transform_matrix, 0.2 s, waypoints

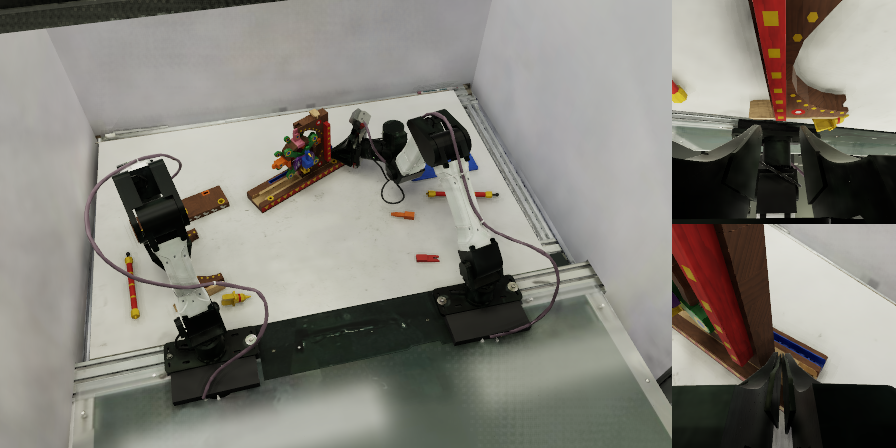R 511 -77 47, 49 87 -4, 87 -49 0, 0. L 199 356 66, -28 -9 -96, 31 -95 0, 38. Camera -595 162 1148, 61 -14 -78, -22 -98 0
right matrix: 0.018 0.872 0.490 0.511 0.035 -0.490 0.871 -0.077 0.999 0.001 -0.039 0.047; gripper: 0.000
left matrix: 0.909 0.308 -0.281 0.199 0.294 -0.951 -0.092 0.356 -0.296 0.001 -0.955 0.066; gripper: 0.038

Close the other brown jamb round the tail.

right matrix: 0.017 0.872 0.490 0.511 0.035 -0.490 0.871 -0.077 0.999 0.002 -0.039 0.047
left matrix: 0.911 0.306 -0.275 0.198 0.293 -0.952 -0.089 0.356 -0.289 0.000 -0.957 0.056
